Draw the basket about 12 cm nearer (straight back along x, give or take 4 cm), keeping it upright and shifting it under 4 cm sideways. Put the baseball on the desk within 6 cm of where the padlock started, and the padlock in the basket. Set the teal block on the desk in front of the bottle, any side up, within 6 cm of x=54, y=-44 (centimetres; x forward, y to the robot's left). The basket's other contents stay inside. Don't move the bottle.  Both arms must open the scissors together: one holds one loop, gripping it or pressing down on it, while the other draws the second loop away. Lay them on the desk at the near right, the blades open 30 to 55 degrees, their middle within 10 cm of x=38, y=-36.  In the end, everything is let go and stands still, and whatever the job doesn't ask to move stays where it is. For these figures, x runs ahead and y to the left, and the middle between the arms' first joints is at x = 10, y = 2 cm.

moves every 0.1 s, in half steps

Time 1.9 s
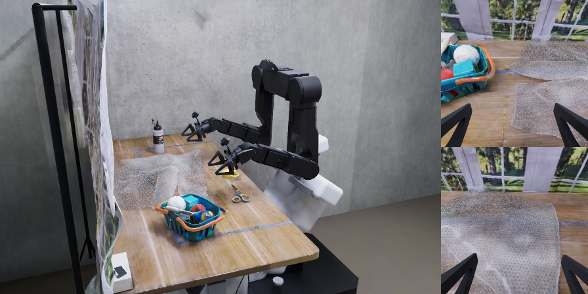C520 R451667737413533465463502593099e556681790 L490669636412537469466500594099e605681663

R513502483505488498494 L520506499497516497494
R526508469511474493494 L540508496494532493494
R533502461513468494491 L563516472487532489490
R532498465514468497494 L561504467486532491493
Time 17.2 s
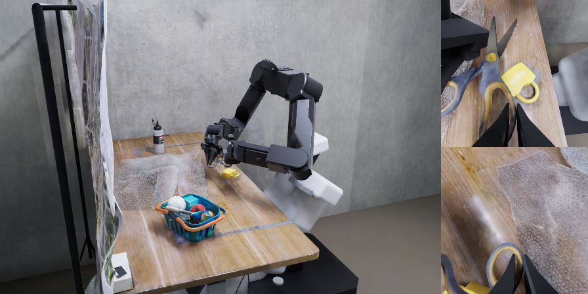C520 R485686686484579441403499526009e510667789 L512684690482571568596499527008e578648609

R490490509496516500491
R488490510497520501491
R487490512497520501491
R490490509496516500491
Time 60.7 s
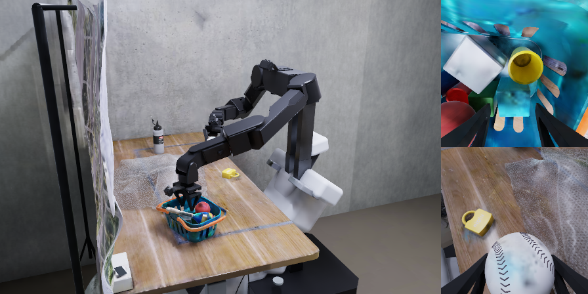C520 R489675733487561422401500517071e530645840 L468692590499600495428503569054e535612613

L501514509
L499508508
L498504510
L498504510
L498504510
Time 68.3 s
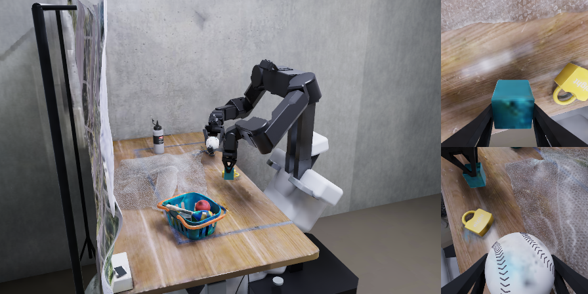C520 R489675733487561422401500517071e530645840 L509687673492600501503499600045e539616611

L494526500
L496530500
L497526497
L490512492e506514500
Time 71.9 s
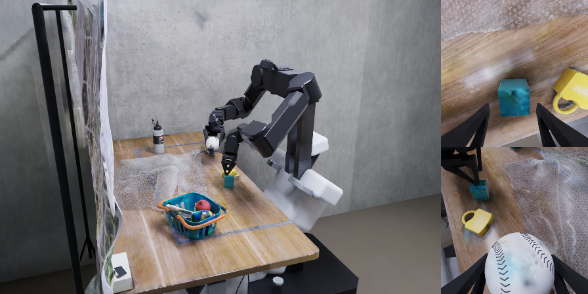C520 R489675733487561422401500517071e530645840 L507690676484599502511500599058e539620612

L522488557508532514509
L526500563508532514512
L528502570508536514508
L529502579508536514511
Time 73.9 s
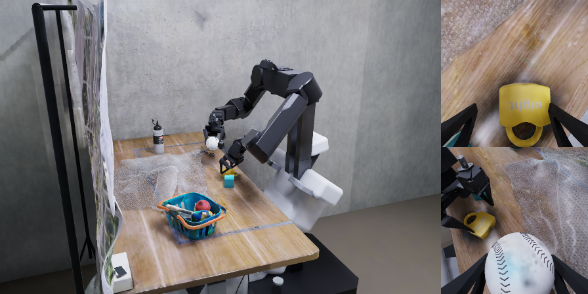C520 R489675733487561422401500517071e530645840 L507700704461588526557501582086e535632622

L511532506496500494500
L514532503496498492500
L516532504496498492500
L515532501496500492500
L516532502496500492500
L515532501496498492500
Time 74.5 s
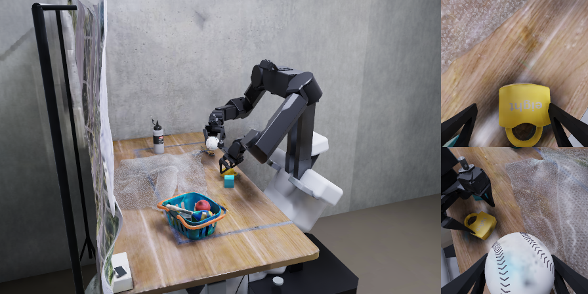C520 R489675733487561422401500517071e530645840 L506700704461588527557500582086e535632623

L515532501496498492500
L515532501496498492500
L515532501496498492500
L515532501496498492500
L515532501496498492500
L515532501496498492500
L515532501496498492500
L513512500496498492500
L510494502496496492500
L512490509498496495513
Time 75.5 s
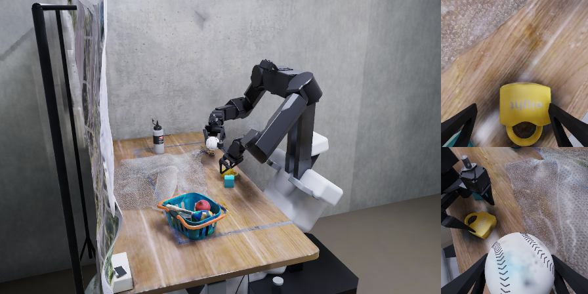C520 R489675733487561422401500517071e530645840 L506700703462590523554501584089e534632623

L515492523500500496513
L517504530501504496508
L517512534505508498500
L513516524503506497500
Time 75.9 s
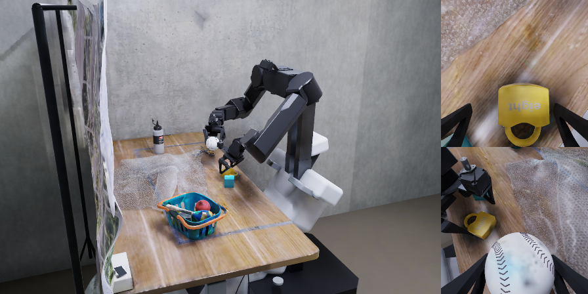C520 R489675733487561422401500517071e530645840 L507700704462590523555501584098e534632624

L513520516
L510522514
L512522515
L511520517
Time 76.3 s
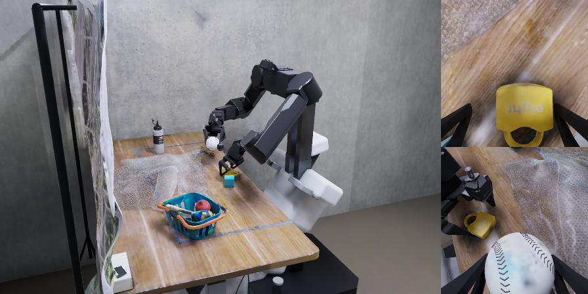C520 R489675733487561422401500517071e530645840 L507703704463590523554501584098e534633625

L511514517
L510508519
L510506519
L510506519
L510506519
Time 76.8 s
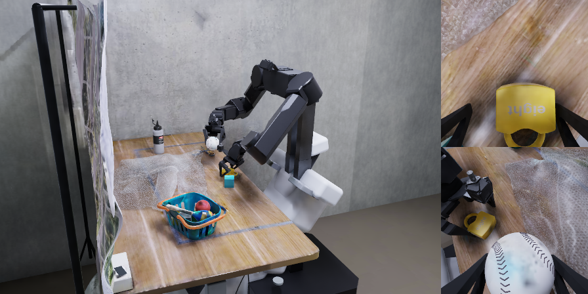C520 R489675733487561422401500517071e530645840 L507704704463590523554501584098e534634625

L510504519
L507502515
L504502506
L504502501
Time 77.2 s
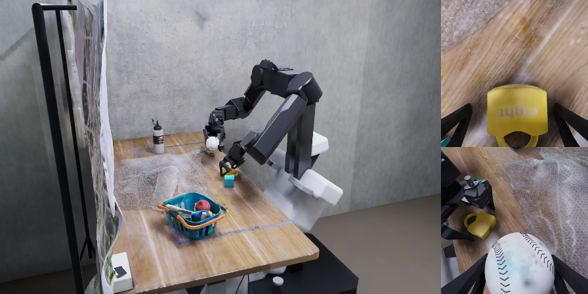C520 R489675733487561422401500517071e530645840 L508704706464590524555500583098e534635626

hold
hold
hold
L502500501500498500460
L502500501500498500460
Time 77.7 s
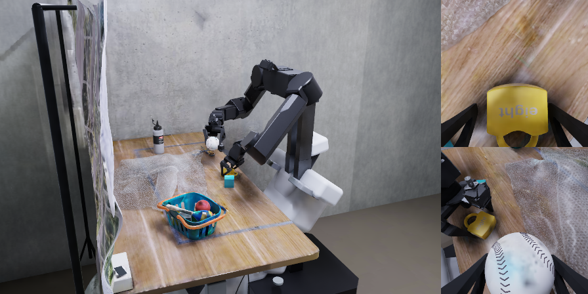C520 R489675733487561422401500517071e530645840 L508704706464590523555500584074e534635626

L501500503500500500460
L499498502500502500460
L499498502500500500460
L497498501500500500460
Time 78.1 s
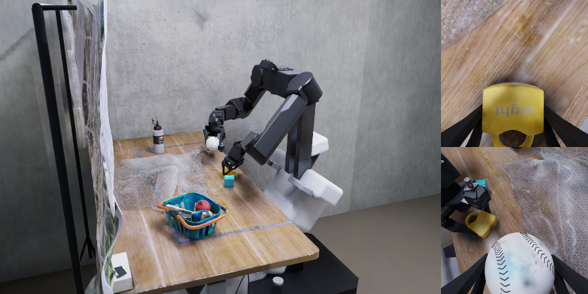C520 R489675733487561422401500517071e530645840 L508704706464590524555500583064e534635626

hold
L496476494500496500490
L492456486500492500490
L491432484504490501490
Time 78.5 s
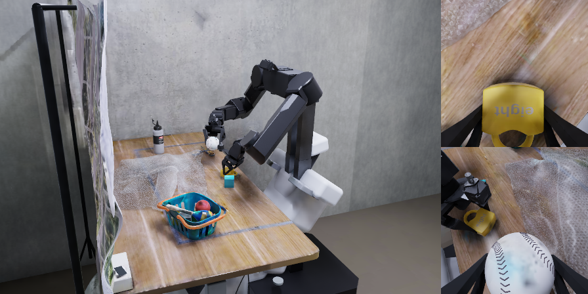C520 R489675733487561422401500517071e530645840 L508701705465591521552500586064e533634626

L487414483505488504490
L490426479503490503490
R505504491503502499490 L492436465501490503490
R513508483505502498490 L489438449502486501490
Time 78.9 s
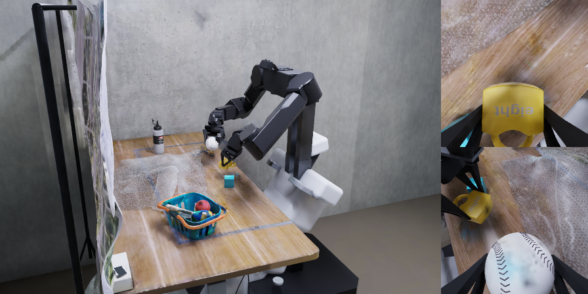C520 R488676734485564424402500519071e530646840 L506689701463591519545500589064e532628623

R516504478 L486446450501488503490e527472455
R525502467501500498490 L483454443500488504490e538476450
R526508463504504500490 L480460437502488505490
R533504457503502499490 L482464427501486503490
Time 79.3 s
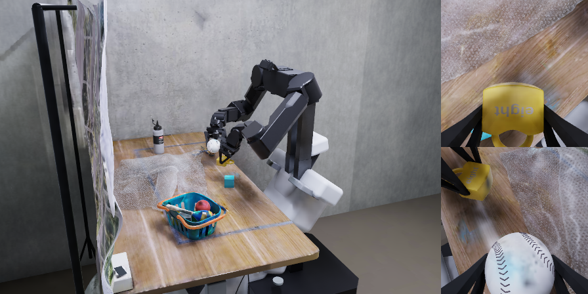C520 R491678730483567428403499522071e530650836 L503682691461591516538500592064e538623615

R535504457501500496490 L476464419499486502490
R532506460503500499490 L477464423501488503490
R530506460503502499490 L473464416500486504490
R524498468 L482476438499488504490
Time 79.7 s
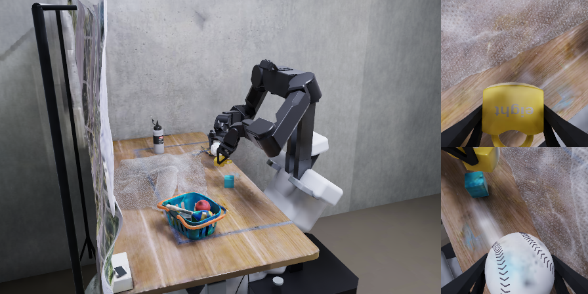C520 R495680725482570431403500525070e532656831 L500677680461591515533499594064e546617606

R524498468499500497490 L478476437499488504490
R524506470505502498490 L476476432499488502490
R533508457501502496490 L466470402496482505490
R525498467 L473478424496486505490
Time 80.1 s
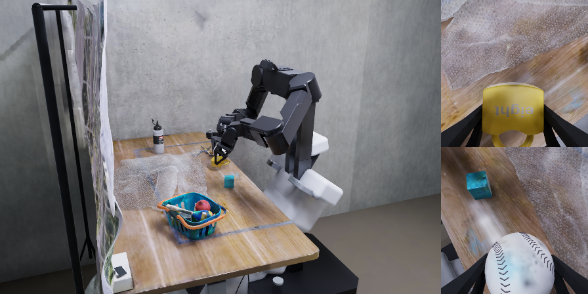C520 R499682720481573434404500528070e533661825 L496674670460591513528499596064e552613601

R523502472501500498490 L476482432497486503490
R523508472 L475482429499486502490
R532510460501500496490 L465474404496480505490e550482474
R530512464503502497490 L464478395496476505490e550486474
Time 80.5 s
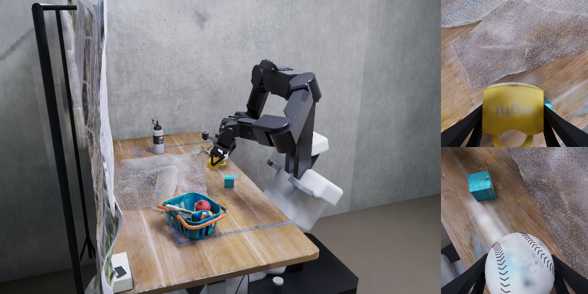C520 R501684716479575437405498530070e534665820 L491671659459591510521499598064e557610598

R529512466501502496490 L465484404497478503490
R529514468501500496490 L471492406498478499490
R527518472502500494490 L467492403497476501490
R526524475504502495490 L464488400497476503490
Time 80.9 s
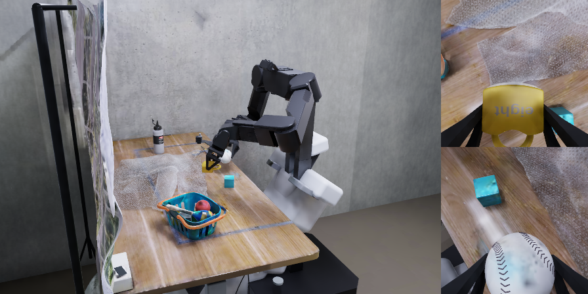C520 R505685711478576439405498532070e536669814 L486671646459591506510499599064e562608596

R523524477 L466488402497476503490
R521522482502500494490 L477488428497482503490
R516522485504500495490 L479490430497484503490
R514524484 L473492422499482502490
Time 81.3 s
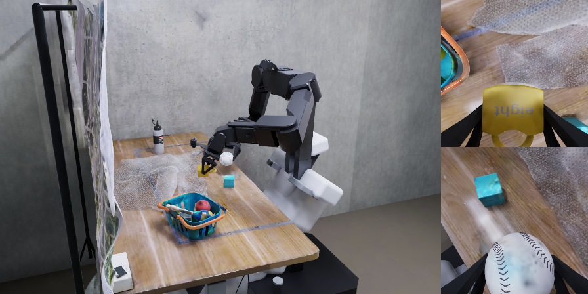C520 R507688709478577440406498533070e538671811 L481671636459591502502499600064e563607595

R518528479504500495490 L463492403497476503490e512502496
R516522487 L474488425497480503490e512504496
R516522485 L476492432499482504490
R516526487 L479504430500482500490
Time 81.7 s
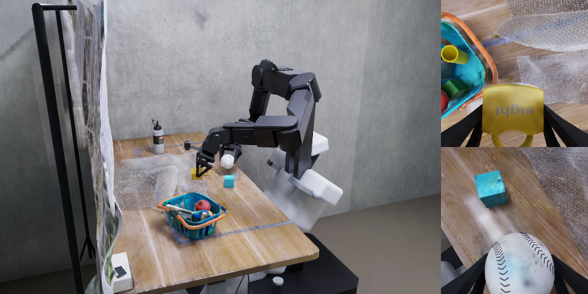C520 R508691707478578441406498533070e539673809 L475670623458590496491500600064e563607595

R519532483501500496490 L472506413498476499490
R515526488 L476498442499484502490
R515524488 L473496452499488502490
R512526490 L467496445501486503490
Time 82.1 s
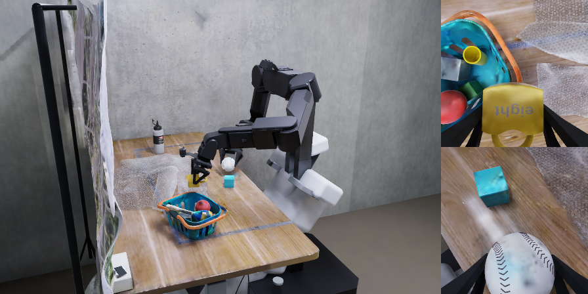C520 R509694706477578441406498534070e541674808 L472673612460591492481500598064e562607595

R515534488 L460494424499480502490
R514526490 L472488443499484504490
R512522491 L473488445499484504490
R512518491 L471492447501486503490
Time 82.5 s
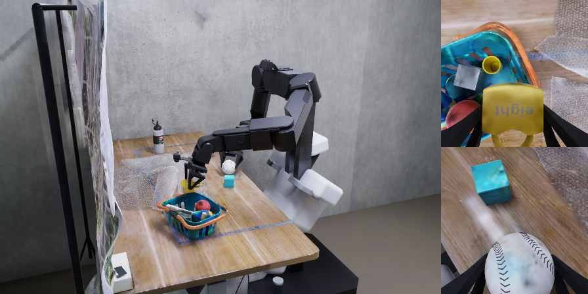C520 R509697705477578441406498534070e541674808 L467673602461591488471501596064e559608597

R512520491 L466490441499484504490
R514518492 L473486445499486504490
R512514491 L482488462499490502490
R512510491 L484488469499490502490e492506504
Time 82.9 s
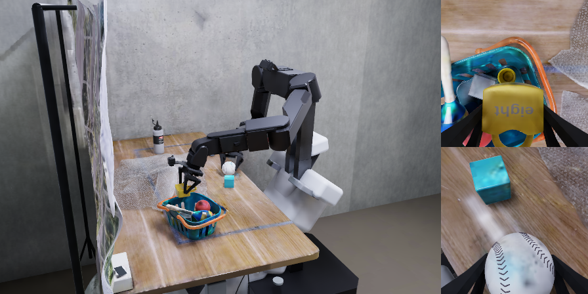C520 R510699705477578442406499534071e542674808 L463673594462591484464501593064e555608598

R511508493 L484488475500492504490e493508506
R511508493 L485492477500494504490
R511508493 L494502476
R507506494 L493500478500494500490
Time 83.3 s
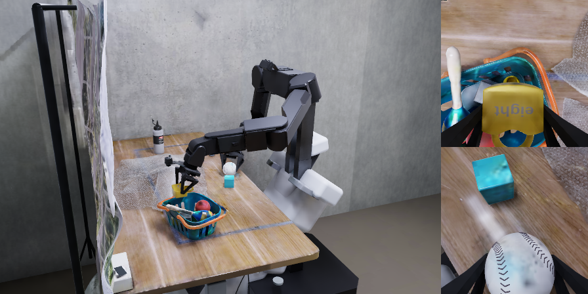C520 R511700704478578442406499534071e542674807 L461672590461590483461501592064e554608599

R503504497 L492496480500494500490
L491496484
L491496484499496502490
L494492487
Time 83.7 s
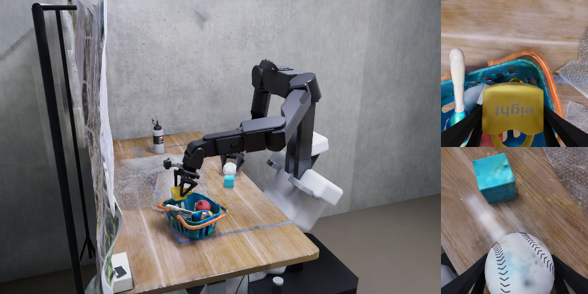C520 R511700704479578442406499534071e542675807 L460674588462591482459501591064e552609600

L495490492
L496488494
L496488494
L495488496
L495488496
L495490496
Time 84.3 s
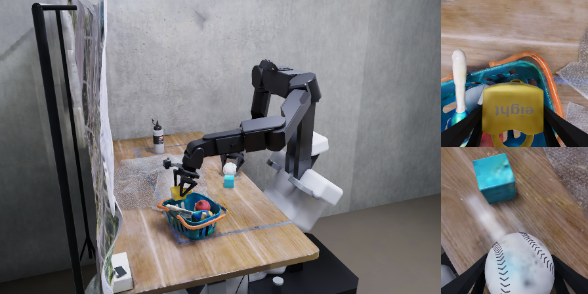C520 R511700704479578442406499534071e542675807 L460673587462591482459501591064e552608600

L497492497
L499498497
hold
hold
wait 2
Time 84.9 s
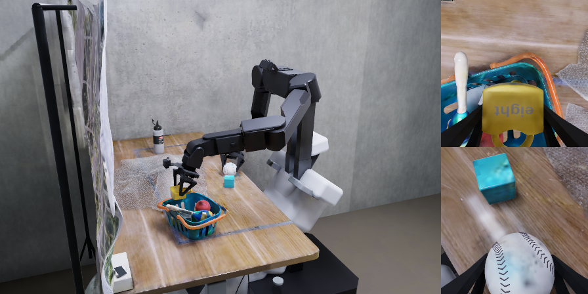C520 R511700704479578442406499534071e542675807 L459672587461590482459501591064e552608600

R500500500502502501514
R500500500500502500510
R502498501501500498509
R500502504
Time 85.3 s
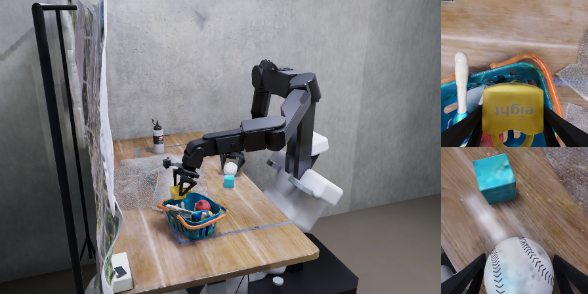C520 R511700704478579442406499534079e543675806 L459672587461590482459501591064e552608600

hold
hold
R503478516500498500516 L499514502
R509458529500498500516 L499530504500498500490
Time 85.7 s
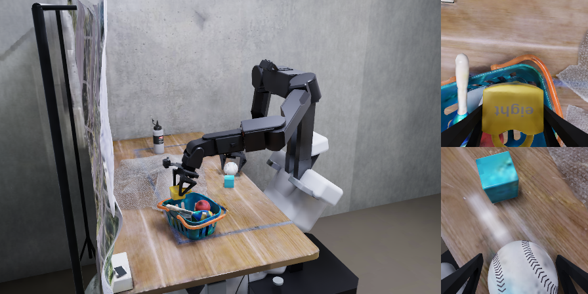C520 R513699704480579443406501533090e543674807 L458672587460590481458501591064e552609600

R508436535499496504509 L500538506
R509430539499494502500 L505544510
R499444527 L507534505
R491450501498490506500 L506530500
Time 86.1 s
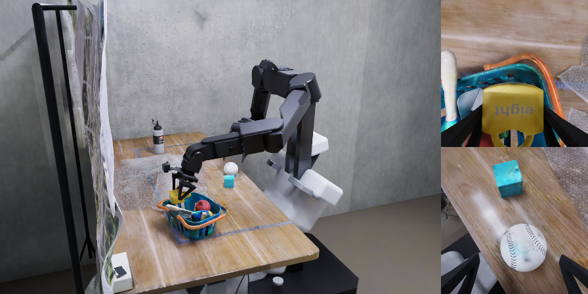C520 R516690710484580442404502529094e540672811 L458677588460590481458501591064e550611602

R491452484501484503500 L504532500
R473456456500482506496 L507536505
R474470433498480506500 L509534505
R481488429502480501500 L506526502
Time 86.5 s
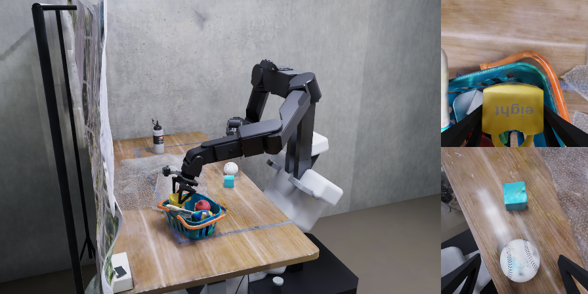C520 R513682702491580441401500515091e530672804 L458681588460590481458501591064e550613602

R482504434504484500495e428492440 L506524500
R480510444504488501495e432486452 L506524502
R484512451504488501500 L508524503
R487510459503492499500 L506522502
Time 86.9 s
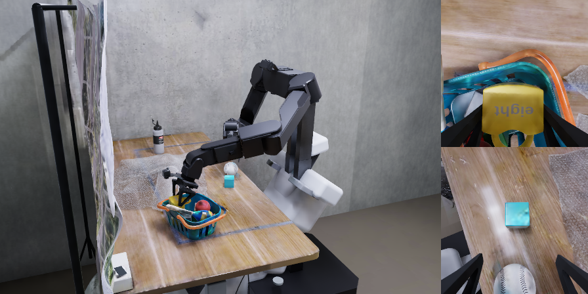C520 R511683692496581442400499506086e519670795 L458684587460590481458501591064e549614603

R491508473 L506518502
R490510479502498501490e472488483 L507518505
R494514481502498501490e471486487 L507520505
R490514486504498501495 L507520505
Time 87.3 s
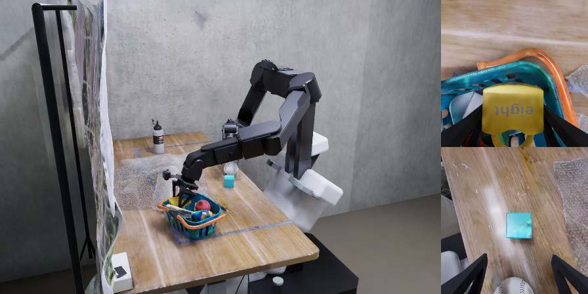C520 R511685687498581442400500503075e516669791 L458685587460590480458501591064e549615603

R490514488 L507520505
R491512488 L505516504
R493510485 L506518502
R494508483e481490487 L506518502
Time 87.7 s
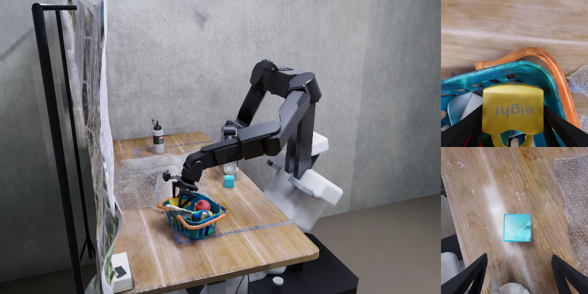C520 R510687685498582442400501504075e515669789 L458686587460590481458501591064e549615604

R493508489e477488492 L507516505
R491504497 L507514505
R494502500 L505512504
R494502500 L505512504
